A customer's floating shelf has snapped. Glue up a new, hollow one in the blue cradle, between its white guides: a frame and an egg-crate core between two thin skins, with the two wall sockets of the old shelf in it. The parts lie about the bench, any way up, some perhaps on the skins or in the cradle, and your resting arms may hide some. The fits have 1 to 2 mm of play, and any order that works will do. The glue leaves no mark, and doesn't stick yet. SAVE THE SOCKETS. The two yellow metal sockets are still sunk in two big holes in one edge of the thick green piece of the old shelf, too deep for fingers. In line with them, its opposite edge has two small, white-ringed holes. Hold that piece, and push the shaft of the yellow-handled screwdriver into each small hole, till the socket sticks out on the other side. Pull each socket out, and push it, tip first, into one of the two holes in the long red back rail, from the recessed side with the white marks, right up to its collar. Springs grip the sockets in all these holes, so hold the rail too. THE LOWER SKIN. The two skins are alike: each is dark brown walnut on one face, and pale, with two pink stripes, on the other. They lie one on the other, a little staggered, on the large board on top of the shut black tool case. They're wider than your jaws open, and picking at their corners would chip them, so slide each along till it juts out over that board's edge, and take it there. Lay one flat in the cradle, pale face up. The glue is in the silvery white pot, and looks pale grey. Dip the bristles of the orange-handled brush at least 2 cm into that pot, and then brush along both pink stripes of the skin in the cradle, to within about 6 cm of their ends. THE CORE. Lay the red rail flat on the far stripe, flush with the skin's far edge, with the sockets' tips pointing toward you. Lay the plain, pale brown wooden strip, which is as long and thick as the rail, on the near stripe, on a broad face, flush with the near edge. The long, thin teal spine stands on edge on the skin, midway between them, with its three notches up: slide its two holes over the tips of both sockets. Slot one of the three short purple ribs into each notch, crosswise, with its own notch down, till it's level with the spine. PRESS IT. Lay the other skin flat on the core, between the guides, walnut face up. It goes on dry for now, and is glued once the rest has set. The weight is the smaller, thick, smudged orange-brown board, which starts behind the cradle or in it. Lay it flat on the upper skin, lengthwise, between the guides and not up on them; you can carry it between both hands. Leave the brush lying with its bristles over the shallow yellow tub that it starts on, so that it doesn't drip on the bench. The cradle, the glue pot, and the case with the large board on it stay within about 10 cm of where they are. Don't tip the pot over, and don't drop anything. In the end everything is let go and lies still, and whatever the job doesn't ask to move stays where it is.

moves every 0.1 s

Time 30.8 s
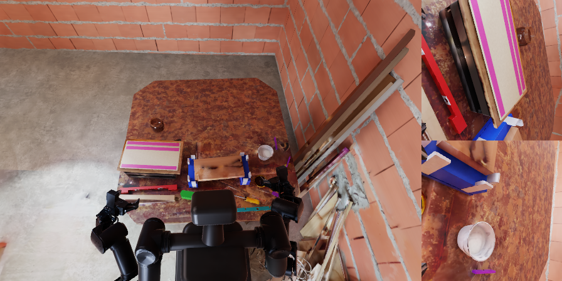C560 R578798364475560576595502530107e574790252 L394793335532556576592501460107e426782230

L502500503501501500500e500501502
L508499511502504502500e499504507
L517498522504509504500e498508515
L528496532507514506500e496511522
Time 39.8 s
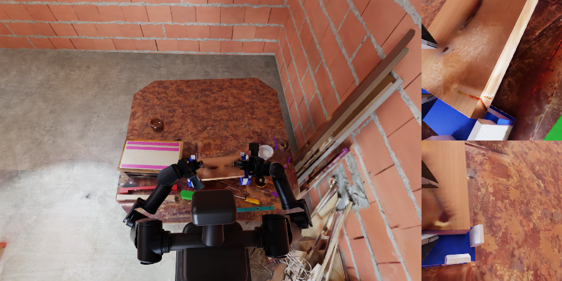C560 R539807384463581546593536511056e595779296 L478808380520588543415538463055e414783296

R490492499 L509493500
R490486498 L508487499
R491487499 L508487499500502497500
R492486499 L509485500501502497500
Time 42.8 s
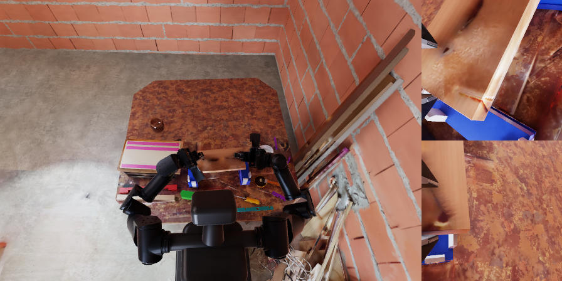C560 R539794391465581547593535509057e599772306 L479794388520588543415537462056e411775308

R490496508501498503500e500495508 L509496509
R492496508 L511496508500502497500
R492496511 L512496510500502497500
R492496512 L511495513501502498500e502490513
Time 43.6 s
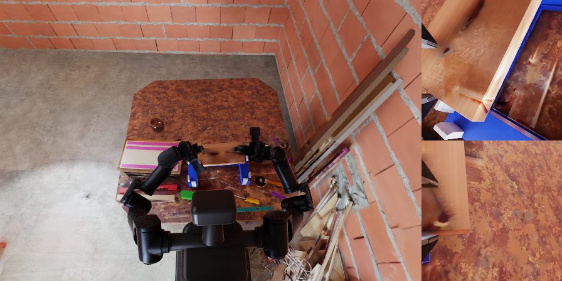C560 R539794400465581547593536509058e597768313 L479794398520588543415537463056e412770315

R491497510 L511496510500503498500
R491495513 L511495513501502498500
R491495513 L511495513501502498500
R492495513501499502500 L511495513501502498500
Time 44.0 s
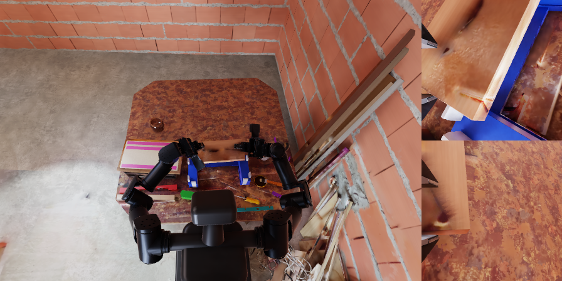C560 R540794406465581547593535509058e595766317 L479795403520588543415537463056e414767319

R491495507 L510495508500502498500
R491495508501499503500 L510495508
R491496511501498503500 L511495511501502498500
R492496513 L511495513501502498500
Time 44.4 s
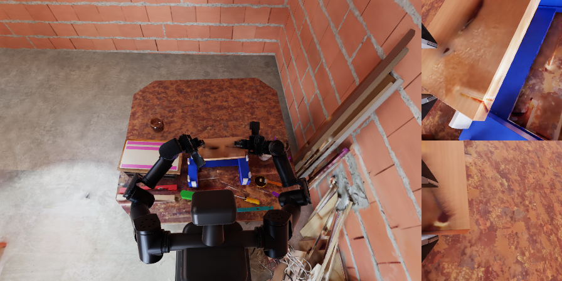C560 R540794410465581548593536508057e594765319 L480795408521588542415537464056e416765322

R491495513 L511495514
R491495513 L511495514
R491495508 L510495508
R491495508500499502500 L511494508501502498500
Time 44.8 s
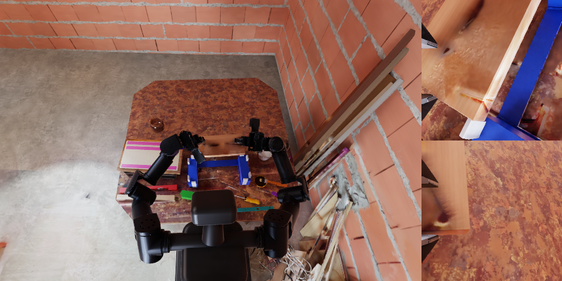C560 R540794414465581547593536508057e592762323 L480795412521588542415538464056e418763325

R491496511 L511495511501502498500
R491495514 L511495514
R491494514 L511494514
R491494514 L511494514500502498500
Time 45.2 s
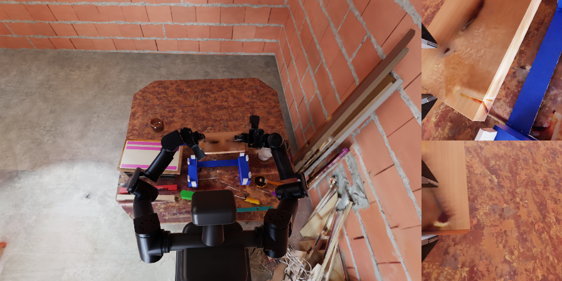C560 R541794420465581547593536508057e590760327 L480795418521588542415538464056e421760328

R490494508 L510494508501502498500
R491496508 L511496508
R491500511501499502500 L511500510
R491500513 L511500512
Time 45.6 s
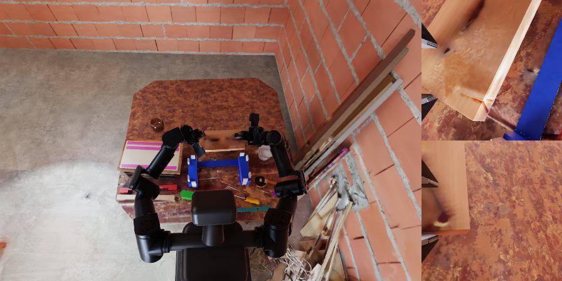C560 R541795424465581547593535507057e589757329 L481796422522588543415538465056e423757331

R491500513e497490508 L511499513e509485511
R491498512 L511498511e508485510
R491502506 L511502506500503498500
R491507503 L511507501500503498500
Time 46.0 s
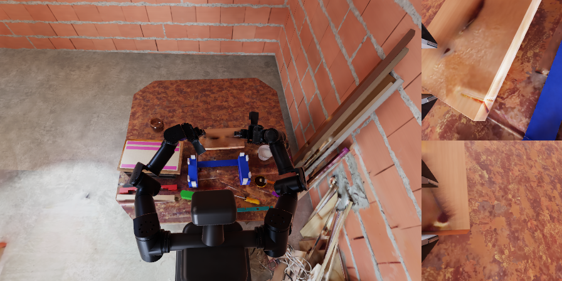C560 R541797427465581548593536507057e588754331 L481798426522588542414538465056e425753333

R490511500 L510510499
R490512499 L510511498
R490512499 L510510498
R490512500 L510510498
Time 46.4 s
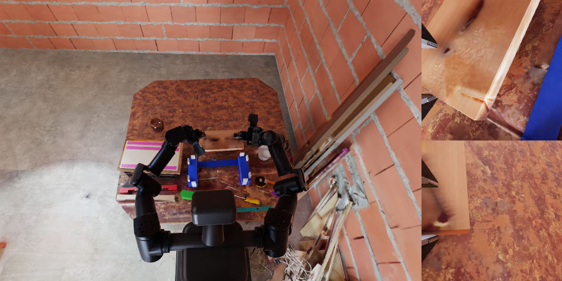C560 R541803428465581548593536508057e588756331 L481804426522588542414538466056e426755333

R491512500 L510511499
R490512499 L510512499
R490512499 L510511499
R490512499 L510510499
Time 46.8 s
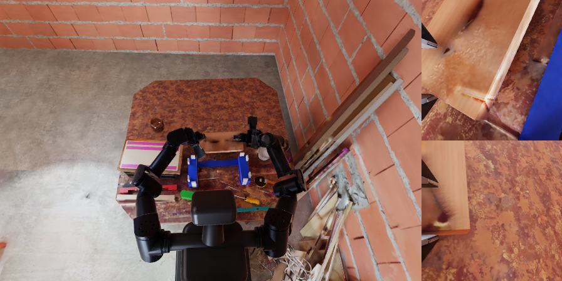C560 R541809428465581548593536508057e587757330 L481810426522588542414538466056e427756332

R490512499 L510511499
R490512499 L510511499
R490512499 L510511498e502499501
R490512500 L510511499e502498501
